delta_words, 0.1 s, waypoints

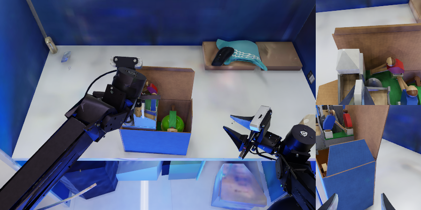R 215 639 378, -81 7 58, 58 -4 81, 42. L -75 550 438, 6 59 81, 100 1 -7, 6. Camera 854, 0 82 57, 100 0 0

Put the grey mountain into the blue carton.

R left 2 down 9 near 4 tipnear 2 ccw 1 open 1 L left 4 down 23 near 1 tipaway 0 close 6
